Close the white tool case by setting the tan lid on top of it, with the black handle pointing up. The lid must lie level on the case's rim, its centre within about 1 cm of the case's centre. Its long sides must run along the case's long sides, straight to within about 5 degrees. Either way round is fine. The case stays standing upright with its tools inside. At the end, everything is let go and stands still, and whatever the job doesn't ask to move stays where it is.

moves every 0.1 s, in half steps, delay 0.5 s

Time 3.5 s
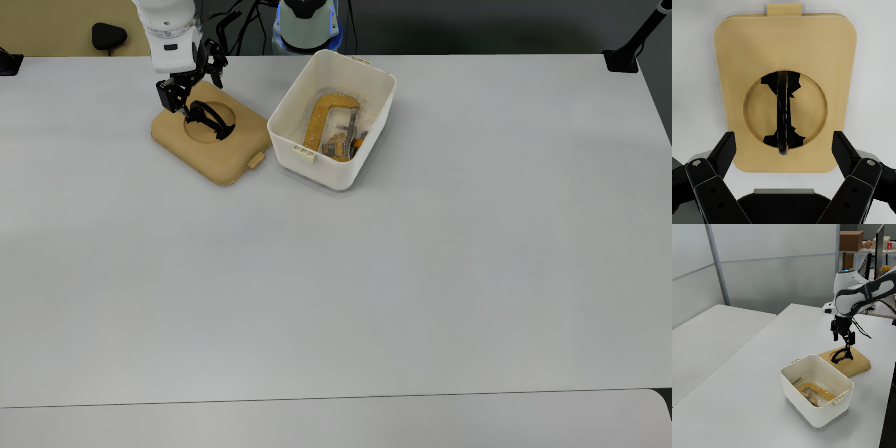C565 R439685403501600502439503421089e480574505

R501496505
R501496503
hold
hold
hold
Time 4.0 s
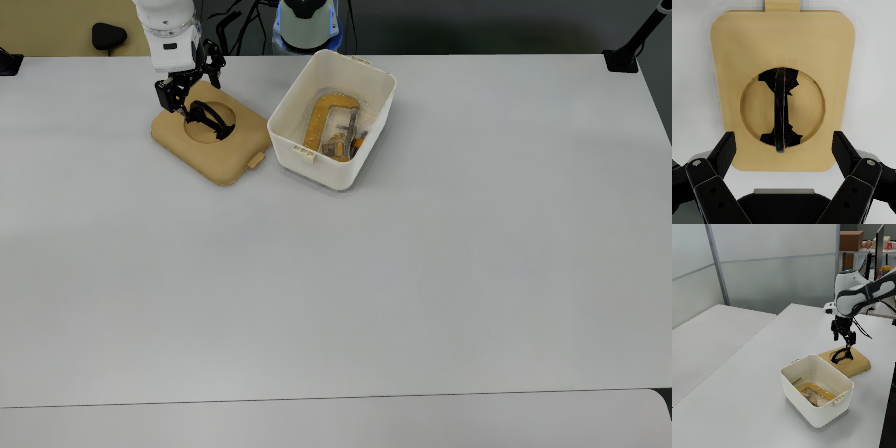C565 R437685404500600501440501420089e480574505

hold
R499518497
R499530497
R499532497
R499534495
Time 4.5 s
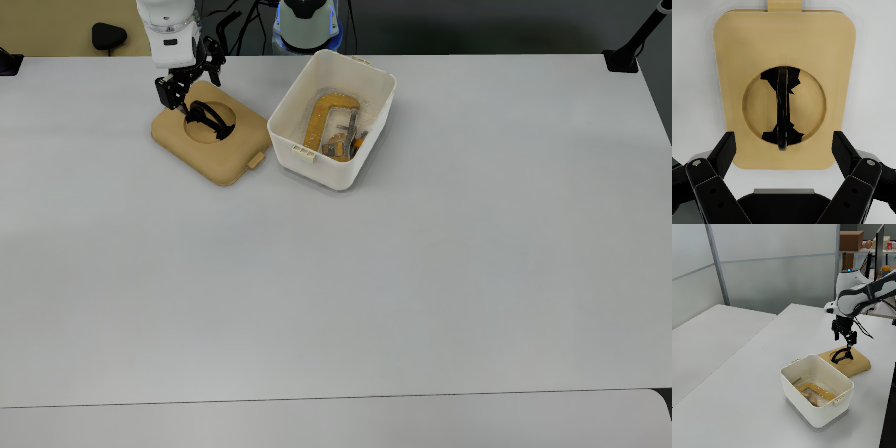C565 R438684404500600500441500420089e480574507

R497532494
R496530491
R496530491
R498522492
R498522492500500500494
R498522492500500500494
R499520495500500500494
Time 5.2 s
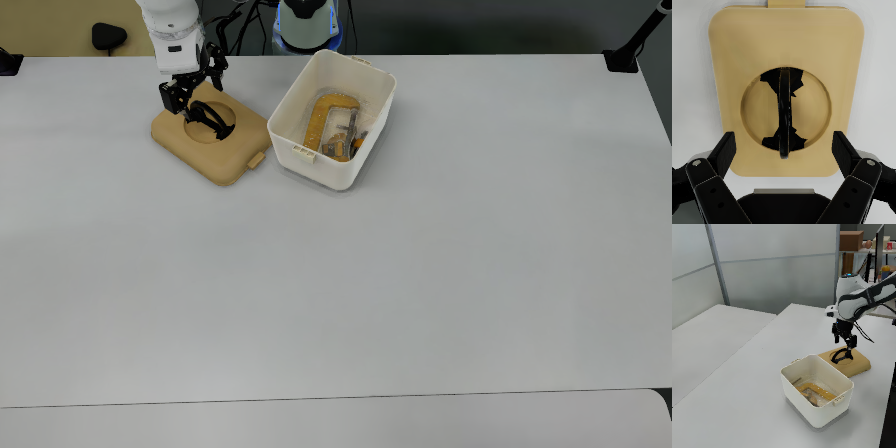C565 R438689405500600500441500420089e480574506

R499518495501502498489
R499516495501502498490
R498512492501502498460
R498510492501502498460
R498508492501500498460
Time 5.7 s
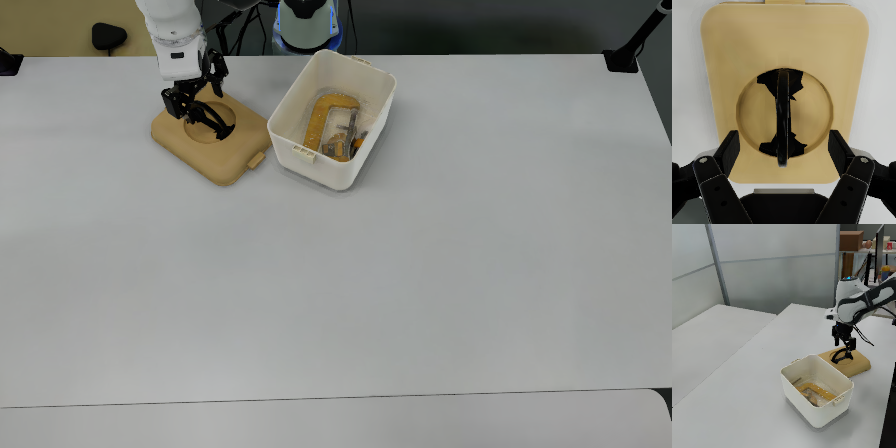C565 R438692405499600500441500419083e480574504

R498508492501500498460
R498508492501502498462
R498506492501502498468
R501504491500502500482
R501502491498502499490
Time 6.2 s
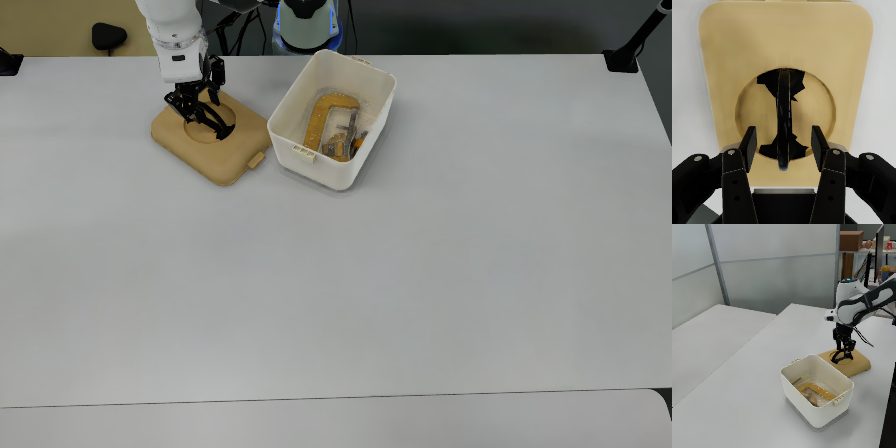C565 R438693405499600500441500419038e479575503

R501502494498502499490
R501502494501500498490
R502502497
hold
hold
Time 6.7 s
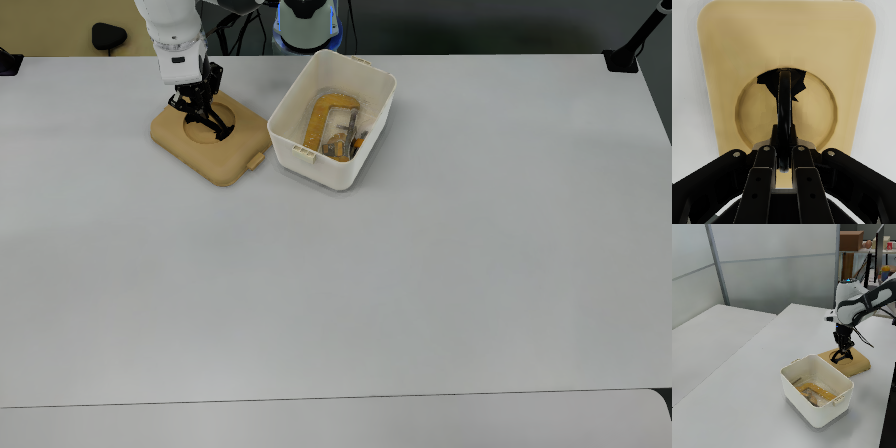C565 R437694405499600500441500419011e479575503

R503502502
R504502505
R504502505
R504502505
R504502505
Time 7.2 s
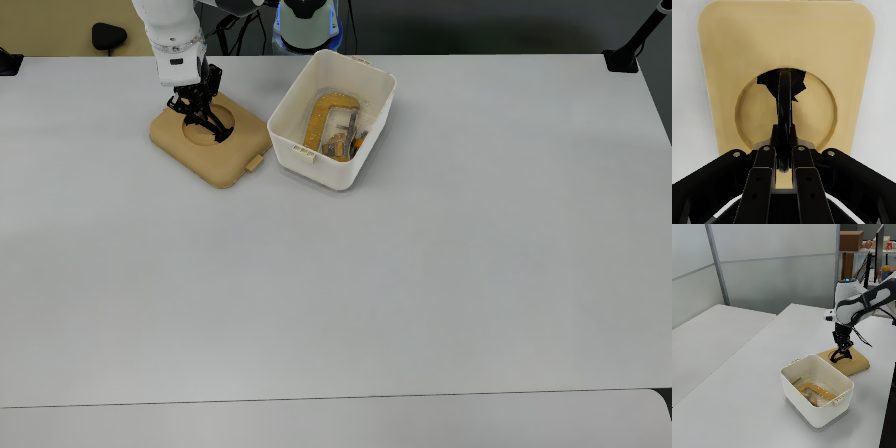C565 R437694403500600500440500420011e479575502

R504502505
R504502505
R504502505
R504502505
R499478506500502500490
R493454508500504500490
R485410510500520500490
R476368509500536500490
R469336510497550501490
R465320512496556502490
R475320515496558502490
R485324514498558503490
R519340511500558504490
R551356504500560504490
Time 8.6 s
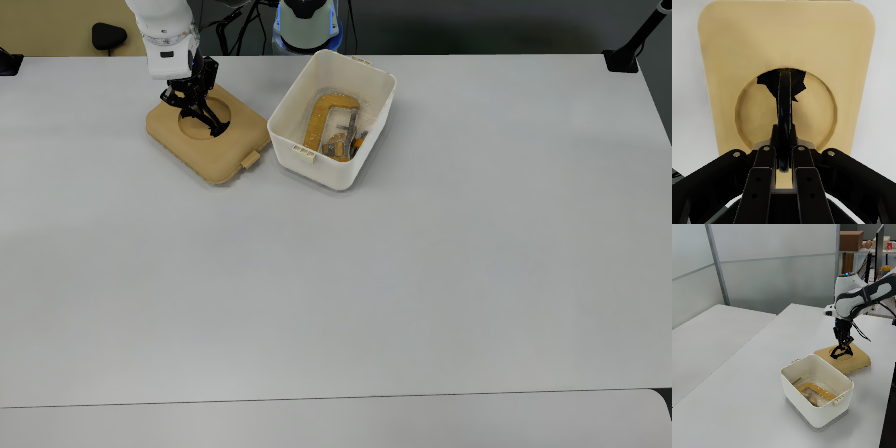C565 R436686404501600502434502425011e479575504

R576394501499556506490
R591426500499550506490
R591450502500546504490
R592468505500544504490
R589476506498544503490
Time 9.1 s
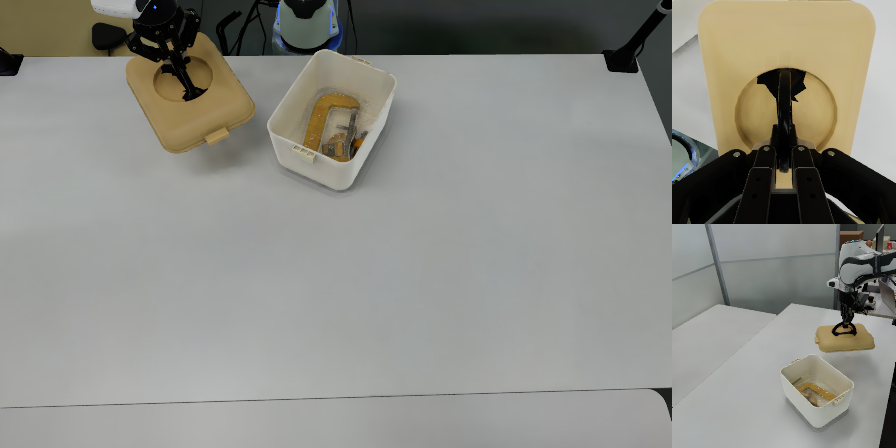C565 R434658404503600501414503450011e481574512

R591482507498544503490
R592490510498544503490
R592494512498544503490
R590496513497544505490
R588498512497544505490
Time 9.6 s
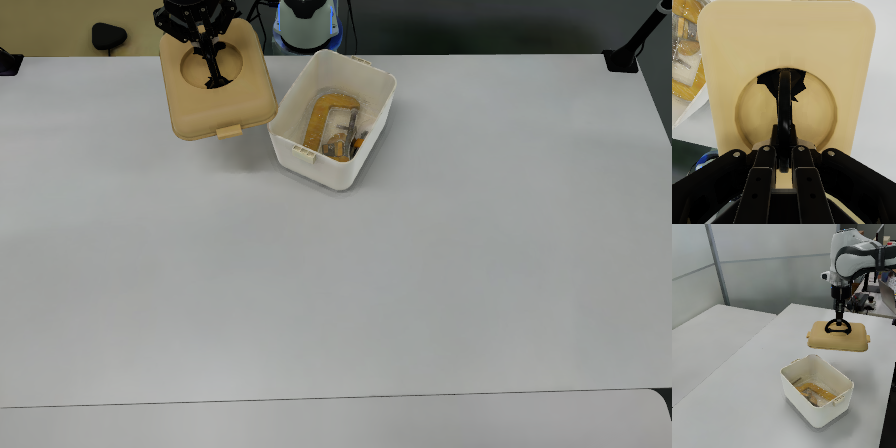C565 R452648401502600501404502474011e485573515

R589500510495546504490
R586500508494546506490
R585502506493544505490
R584504503491544507490
R582504499491544507490
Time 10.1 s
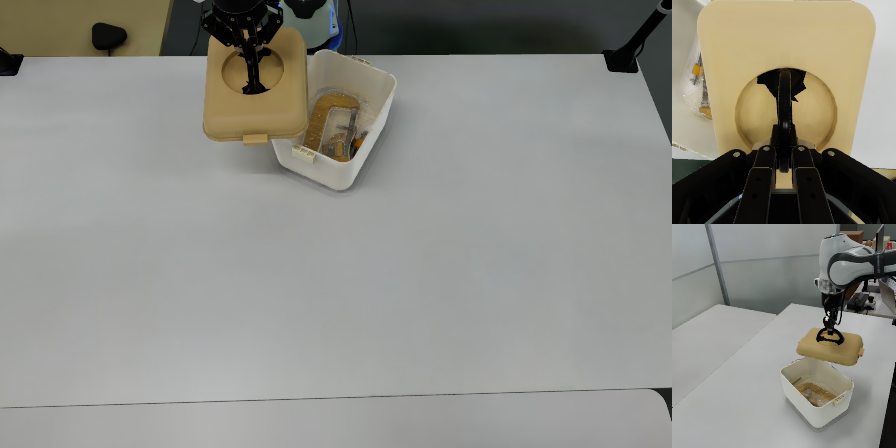C565 R470649400502600503400502496011e487573516

R556500500491534507490
R547500499491530504490
R539498497491530504490
R535498495491528504490
R534498494491526504490
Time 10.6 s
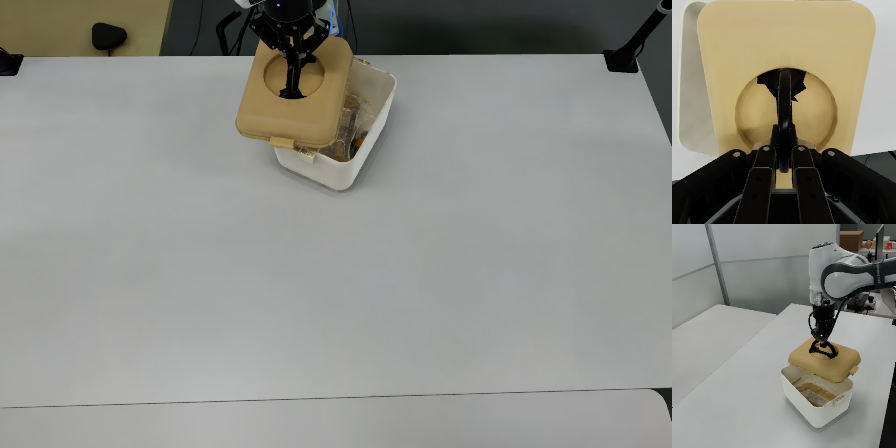C565 R489653400502600504402501519011e490573516

R529498494491522504490
R519496495493520505490
R515496495493518505490
R513496494493516505490
R514494492491516504490
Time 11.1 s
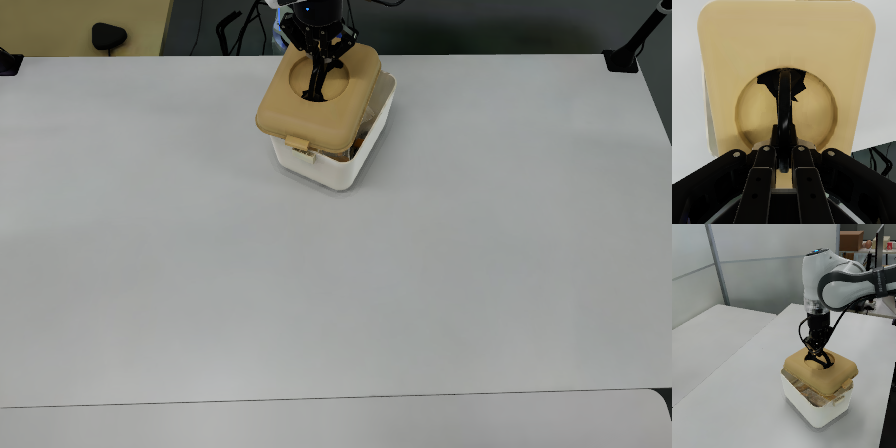C565 R500654400502600504405500532011e491573516

R514494492491516504490
R516494493491516504490
R510494494492514502490
R506492494492512502490
R499492495494510503490
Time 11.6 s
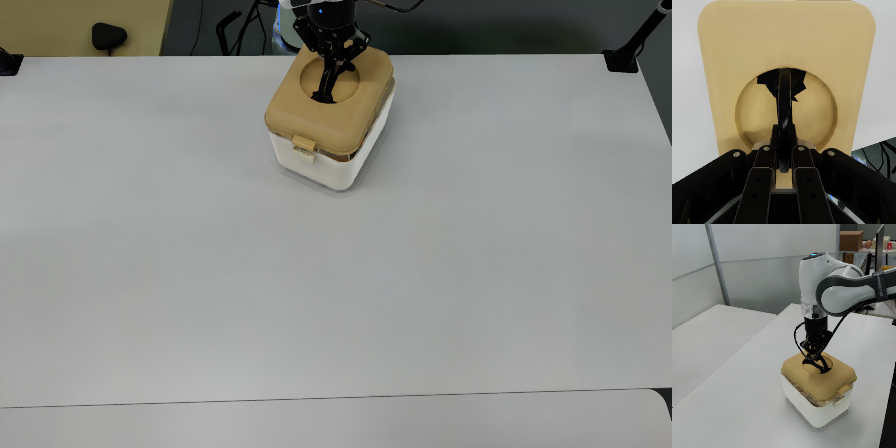C565 R504656400501600504408500538011e492573516

R497490494493510505490
R497490494493510505490
R497488494491510504490
R495490497493508505490
R493490500495504504490
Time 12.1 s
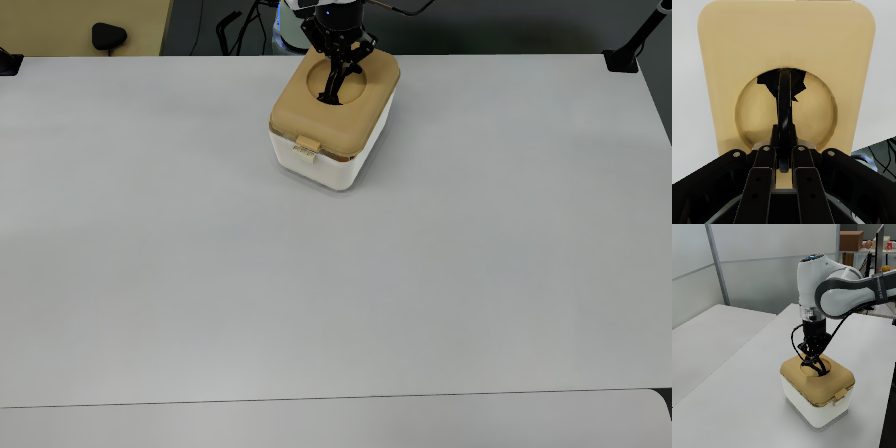C565 R507656400502600503409500541011e492573516

R493492505
R493496505
R494500506
R496502502
hold
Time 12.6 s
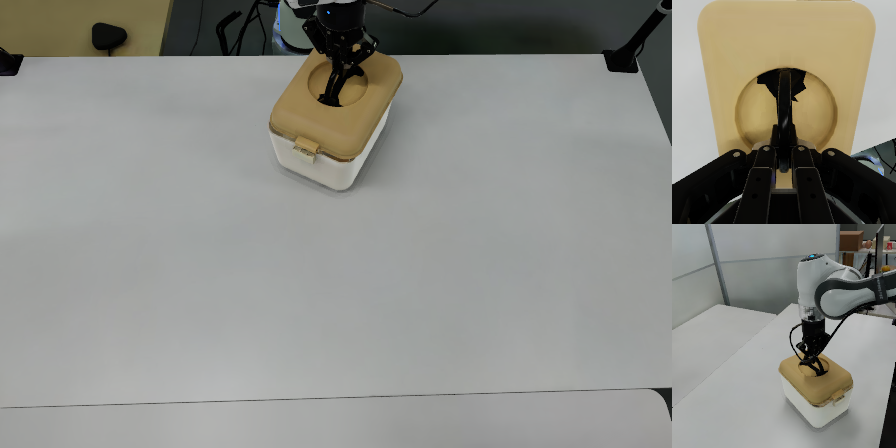C565 R508656398502600501411501545011e492573516

hold
hold
hold
hold
R499506497
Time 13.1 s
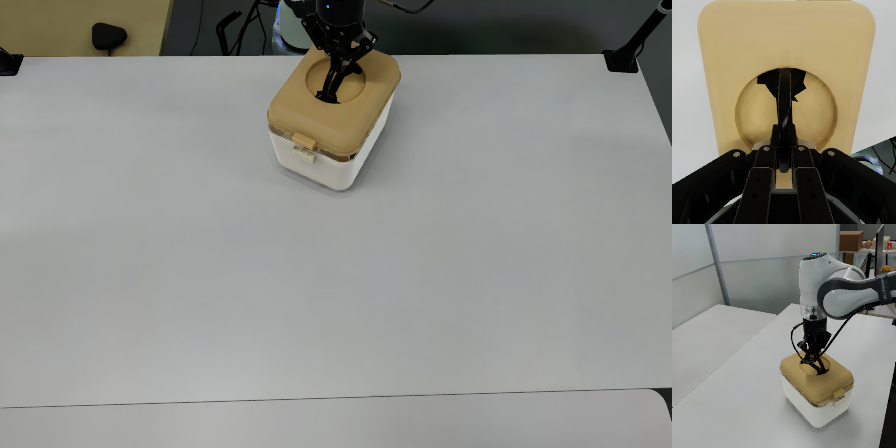C565 R507655399500600500411500545011e492573517

R499512497
R498518499
R498520499
R499522497
R499520497
R499520497
R500518496
R500514496
R500510496
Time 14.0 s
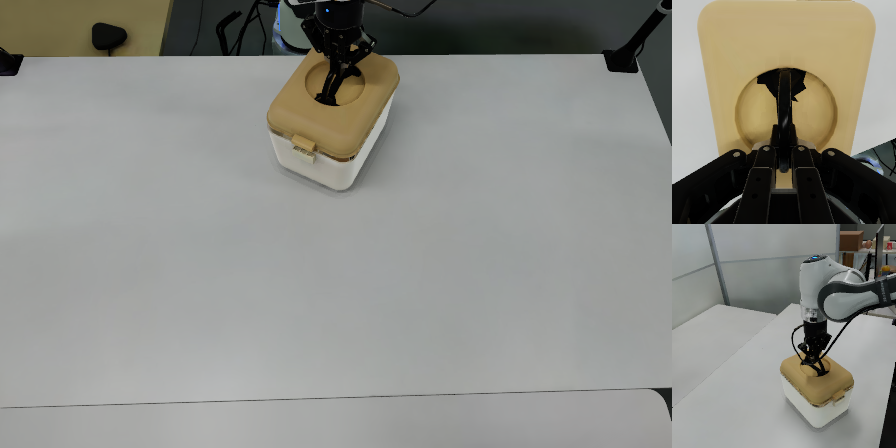C565 R506657399500600500411500546011e492573517

R500506496
R501504494
R501504494
R501504494
R500504496
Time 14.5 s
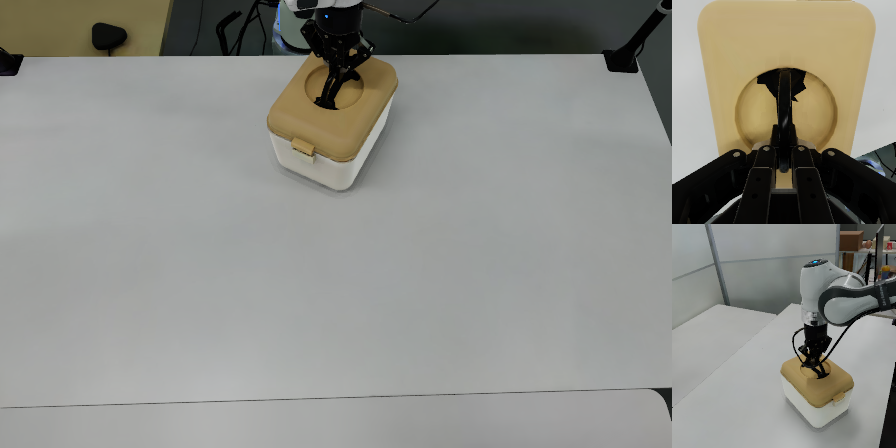C565 R506659399500600500411500546011e492573517

R500502496
R502502497
R502502497
R502502497
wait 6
R499500502500500500535
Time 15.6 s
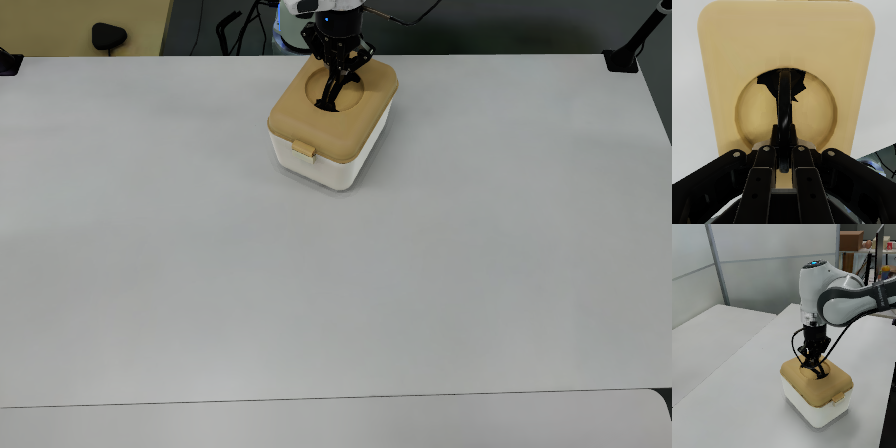C565 R506660399500600500411500545011e492573516

R499500502500500500535
R499500502500500500535
R499500502500500500523
R499498502500500500509
R499496502
R499496502
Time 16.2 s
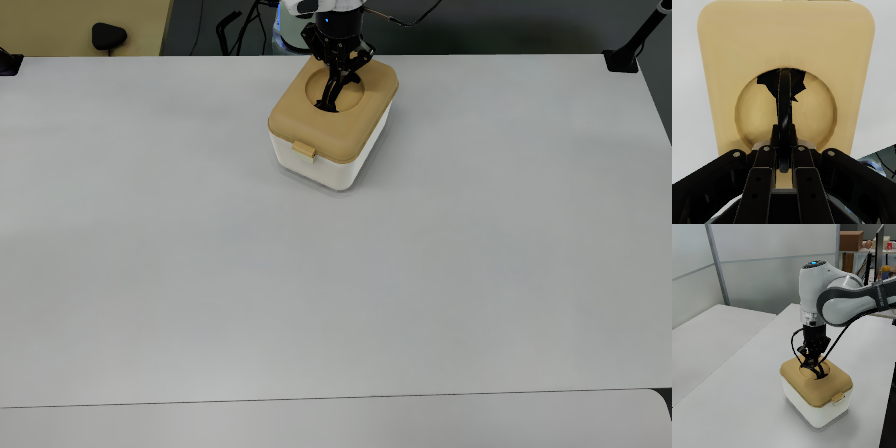C565 R506660398500600500411500545017e492573516

R499496502
R499496502
R499496502
R499496502
R499496502
R499480502500500500515
R498462503500500500515
R499428506500500500530
R498400508502500501517
R497388510503500499529
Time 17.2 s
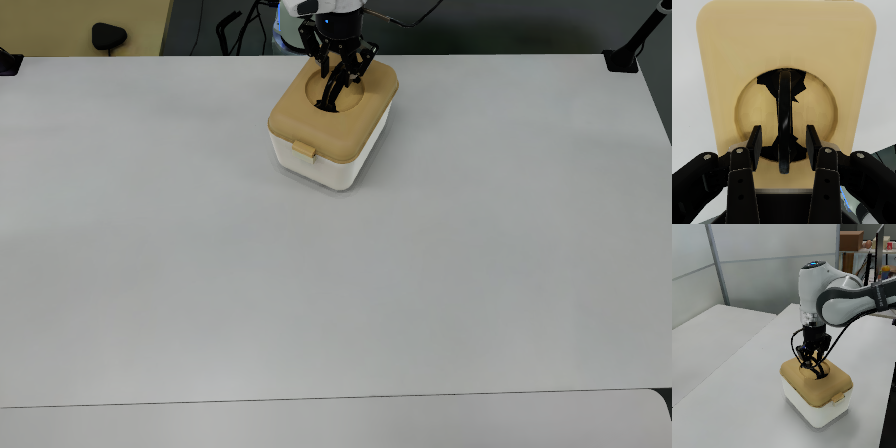C565 R506660398500600500411500545045e492573516

R496388507503500499515
R494416506503500499514
R494442503
R494472503
R494492503
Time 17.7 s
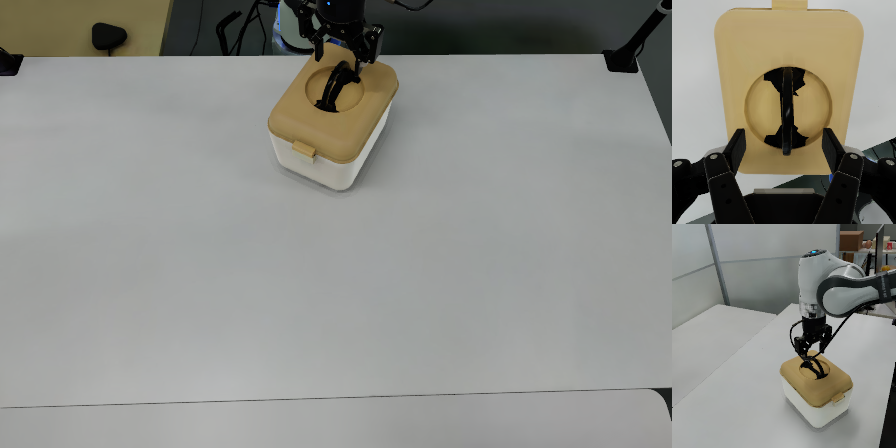C565 R507651398500600499411500545075e492573517

R494500503505500499500
R494504503505500499500
R494504503
R494504503
R496504500
